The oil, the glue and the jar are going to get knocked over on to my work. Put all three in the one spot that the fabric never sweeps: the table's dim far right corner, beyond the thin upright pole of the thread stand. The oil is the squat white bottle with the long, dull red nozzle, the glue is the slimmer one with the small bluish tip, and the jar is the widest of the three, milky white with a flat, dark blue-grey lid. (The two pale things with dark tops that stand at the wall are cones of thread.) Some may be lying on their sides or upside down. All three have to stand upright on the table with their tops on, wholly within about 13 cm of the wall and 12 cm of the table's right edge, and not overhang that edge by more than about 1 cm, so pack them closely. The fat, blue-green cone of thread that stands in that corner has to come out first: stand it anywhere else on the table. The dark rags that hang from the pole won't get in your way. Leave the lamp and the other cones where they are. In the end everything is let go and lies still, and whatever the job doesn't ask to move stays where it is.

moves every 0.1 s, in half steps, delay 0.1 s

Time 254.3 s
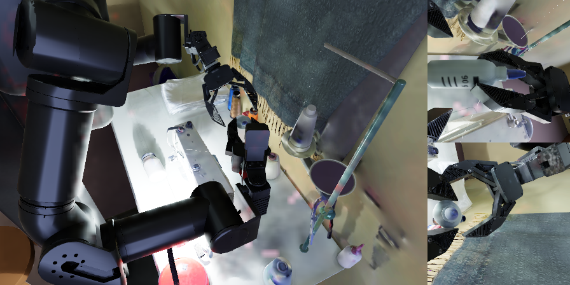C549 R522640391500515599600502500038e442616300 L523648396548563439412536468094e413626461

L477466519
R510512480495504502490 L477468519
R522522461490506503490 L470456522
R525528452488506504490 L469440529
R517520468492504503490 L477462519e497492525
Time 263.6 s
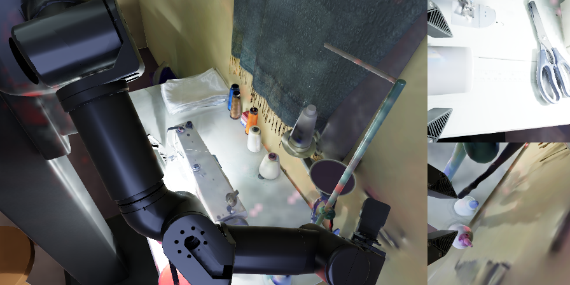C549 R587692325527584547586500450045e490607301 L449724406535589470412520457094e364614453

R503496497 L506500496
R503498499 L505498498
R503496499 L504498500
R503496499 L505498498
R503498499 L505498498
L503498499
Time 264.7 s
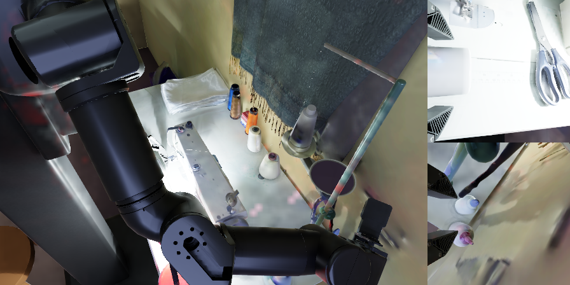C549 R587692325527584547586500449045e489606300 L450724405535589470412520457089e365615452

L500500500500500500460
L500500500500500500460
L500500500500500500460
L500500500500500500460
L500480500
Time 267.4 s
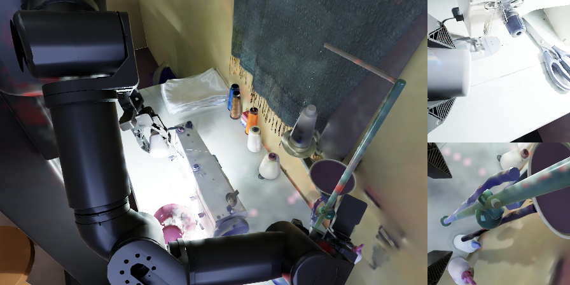C549 R568685332522578559586512451094e472609292 L455708422537590476407536494064e365608472

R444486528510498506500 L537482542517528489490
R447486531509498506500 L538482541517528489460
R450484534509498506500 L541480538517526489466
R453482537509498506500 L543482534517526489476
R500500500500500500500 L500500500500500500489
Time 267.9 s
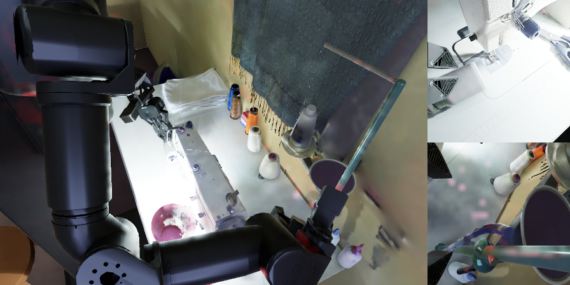C549 R556680340518574565586520453094e463609290 L463704432539590480412543522006e370607481

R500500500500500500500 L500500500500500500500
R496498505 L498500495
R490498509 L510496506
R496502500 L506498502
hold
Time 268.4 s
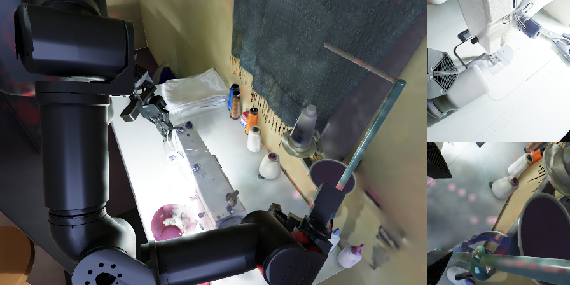C549 R555680340518574565586520454094e462609290 L464703432539590480413543525000e372606483

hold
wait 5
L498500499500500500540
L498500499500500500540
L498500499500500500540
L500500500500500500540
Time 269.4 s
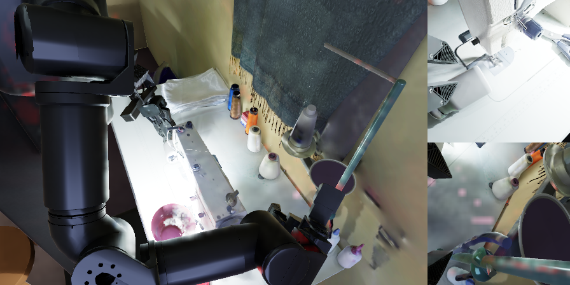C549 R555680340518573565586521454094e462610290 L464703432540590480413544525031e372606483

L500500500500500500540
L498500499500500500540
L498502499500500500532
L500502500500500500519
L500500500500500500509
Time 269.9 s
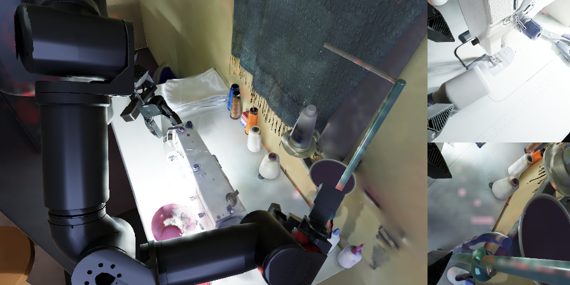C549 R555680340518573565586521454094e462610290 L464703432540590480414544525085e372606483

hold
hold
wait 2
L497504501494492504500
L495506502488484508500
L495508507483474511500
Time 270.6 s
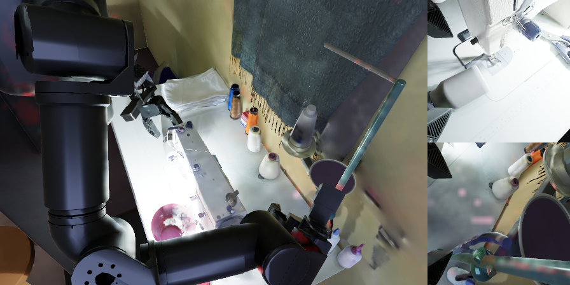C549 R555680340518573565586521454094e462610290 L464704432538590479412542521094e372607482

L494510509480470512500
L493514508480468514500
L493514506482468514500
L496516505480468514500
L497520503480470514500
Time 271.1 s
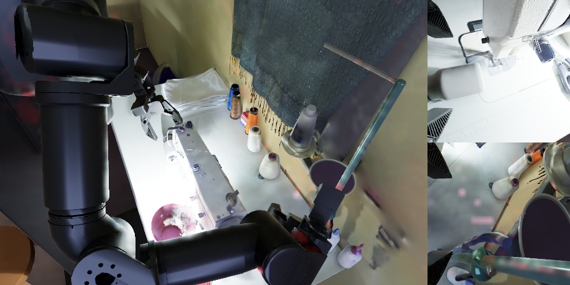C549 R555680340518573565586521454094e462610290 L462706433535590473406534493094e370607479

L504538500482472512500
L510550491482474512500
L511534494489482506500
L519524497497492501500
L518526492
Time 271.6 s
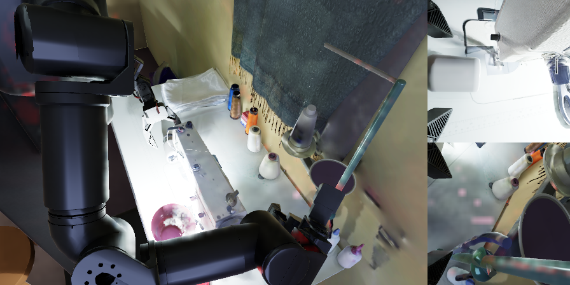C549 R555680340518573565586521454094e462610290 L462715431532589467408521467094e371612472

L517528489
L514522491
L512518492
L511514494
L510512495
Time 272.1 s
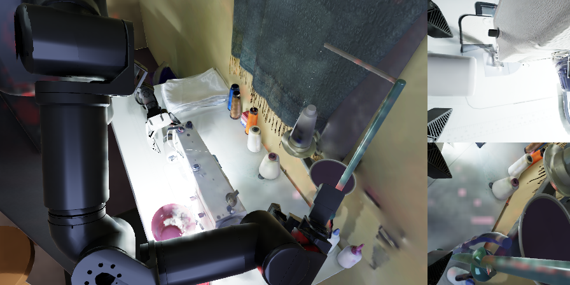C549 R555680340518573565586521454094e462610290 L464721429532589467408520467094e374616469

L510510495
L510510495
L510510495
L507506498
L505502498
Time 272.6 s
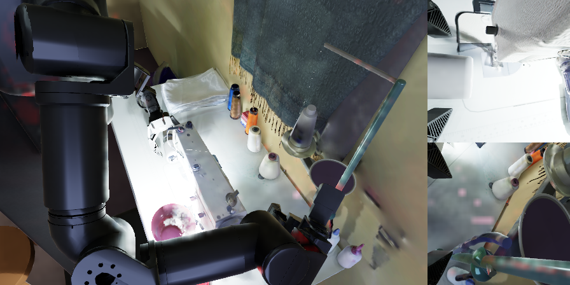C549 R555680340518573565586521454094e462610290 L466724428532589467408521467094e376617468

L504500500
L504500500
L504500500
L504500500
hold
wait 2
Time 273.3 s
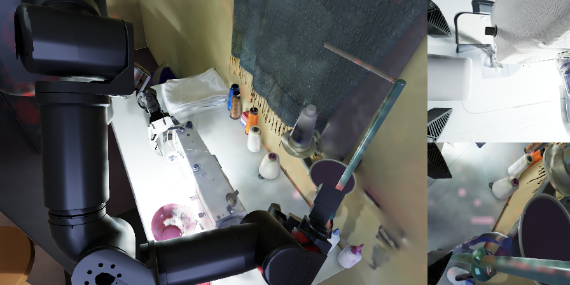C549 R555680340518573565586521454094e462610290 L466724428532589467408521467094e377618468

L500500500500500500460
L500500500500500500460
L500500500500500500460
L500500500500500500460
L500500500500500500460
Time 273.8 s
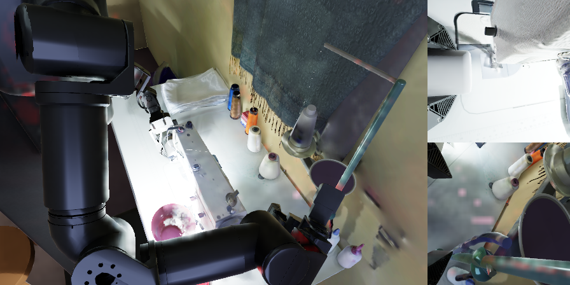C549 R555680340518573565586521454094e462610290 L466724428532589467408521467059e377618468

L500500500500500500460
L500500500500500500460
L500480500
L500460500
L499444502
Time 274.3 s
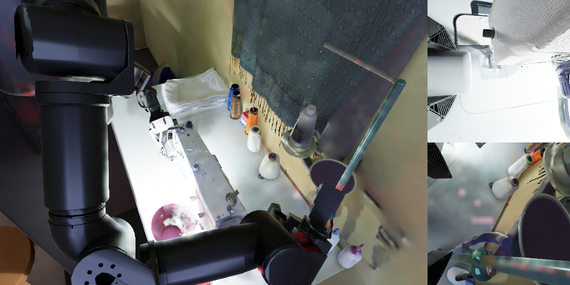C549 R555680340518573565586521454094e462610290 L467721428532589467408521467059e376617468

L497440503
L497462503
L496486500
L494500504
L497498503
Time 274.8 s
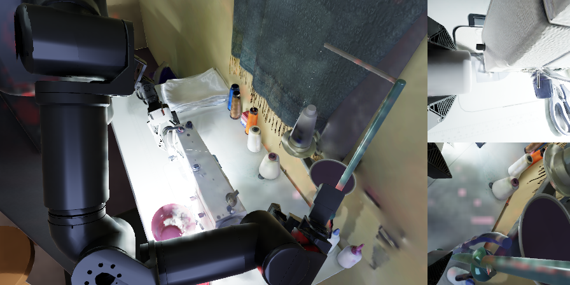C549 R555680340518573565586521454094e462610290 L467713428532589467408521467059e373615470

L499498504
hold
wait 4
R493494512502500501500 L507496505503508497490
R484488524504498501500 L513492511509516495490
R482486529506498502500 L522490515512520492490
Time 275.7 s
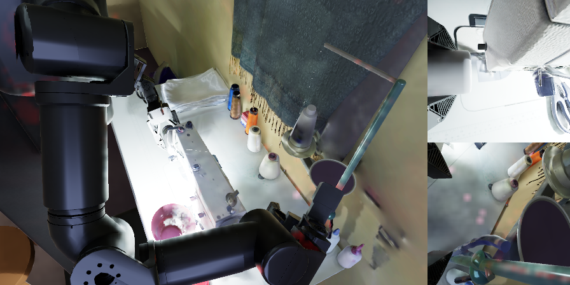C549 R554679342517573566586521454094e461610290 L467712429532589468407522470059e373614471

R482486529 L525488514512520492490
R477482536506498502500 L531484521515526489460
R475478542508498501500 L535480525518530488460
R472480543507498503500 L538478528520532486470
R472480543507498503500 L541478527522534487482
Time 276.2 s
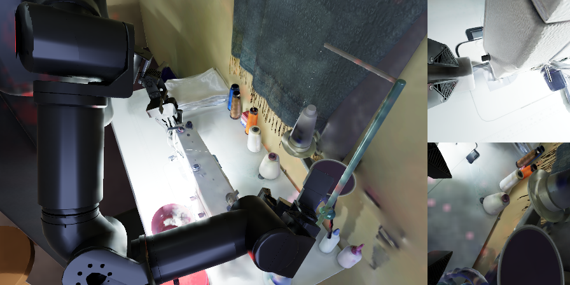C549 R548675351515570570586526457094e458611291 L473709434533590472406532495013e378614477

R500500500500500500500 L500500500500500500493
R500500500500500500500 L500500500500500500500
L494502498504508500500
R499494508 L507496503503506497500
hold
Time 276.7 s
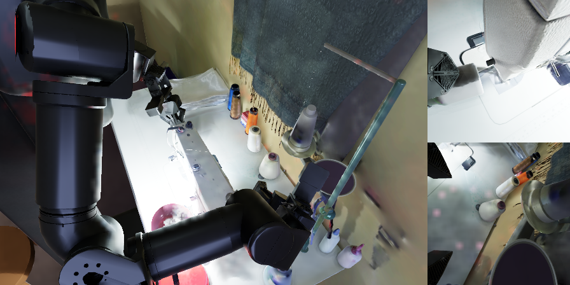C549 R546673354514568572586527458094e456611292 L475707436533591475407535505000e380613480

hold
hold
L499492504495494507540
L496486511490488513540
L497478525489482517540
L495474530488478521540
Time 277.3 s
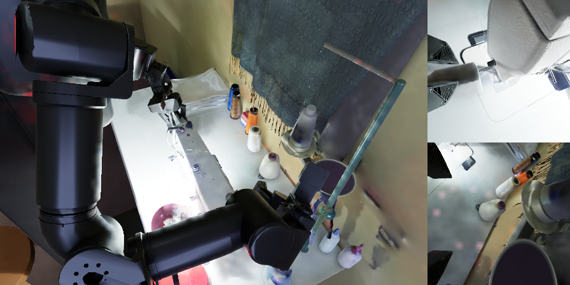C549 R546673354514568572586527458094e456611292 L474706437528592472404529499031e381613481

L494474532485478522540
L493478529485478522540
L494490526487476523532
L499498519484476524519
L505514504490486513509
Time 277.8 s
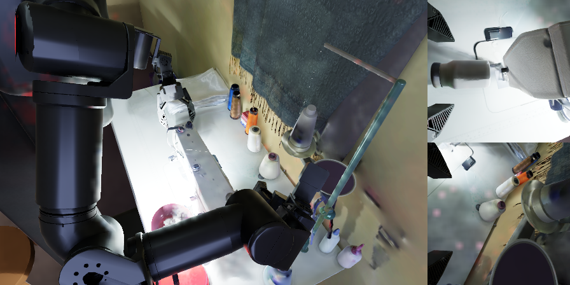C549 R546673354514568572586527458094e456611292 L471701442514592464403506477088e382613481

L511524500499494504500
L504526489
L504522489497498501500
L505516493
L505514493
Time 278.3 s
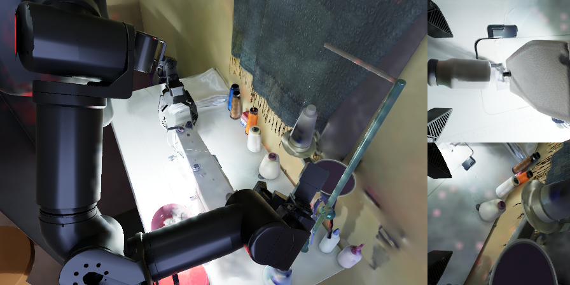C549 R546673354514568572586527458094e456611292 L472705442512592462404501472094e384615479

L503514493
L501514492
L502514494499498502500
L502510494
L503504497
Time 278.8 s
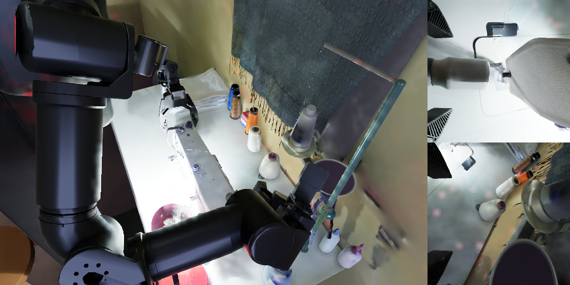C549 R546673354514568572586527458094e456611292 L472709441512591461404501472094e386617477

hold
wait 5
L500524489500506500500
L501542481500510500500
L503536482500508500500
L505528487
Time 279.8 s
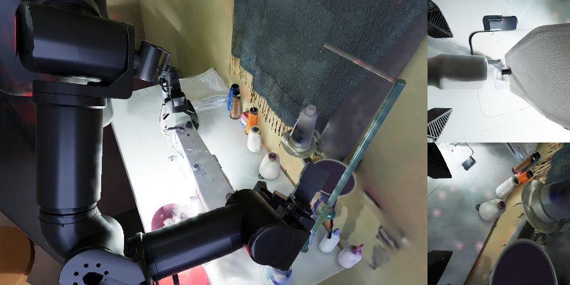C549 R546673354514568572586527458094e456611292 L472714438510591461403500475094e388618476

L505526487
L503526486
L504520489
L503516493
L503512493
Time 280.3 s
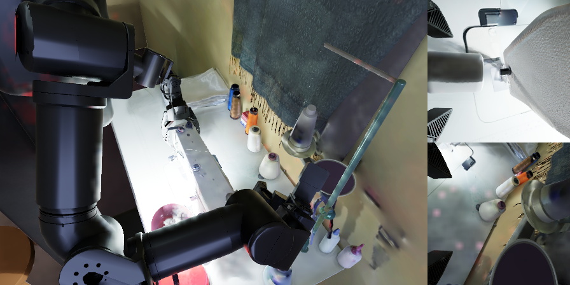C549 R546673354514568572586527458094e456611292 L473720436510591461403500476094e391620473

L503512493
L503512493
L502512494
L502508494
L503504497
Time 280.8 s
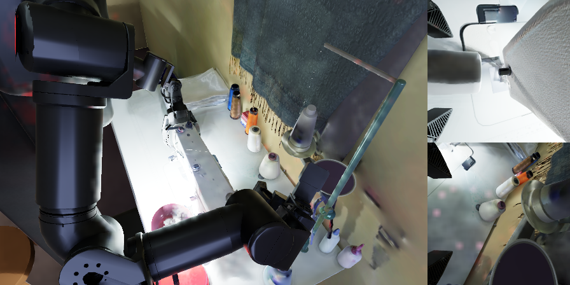C549 R546673354514568572586527458094e456611292 L473723435510591461403500476094e393621472

hold
hold
hold
hold
L500498500500502500460
L500498500500502500460
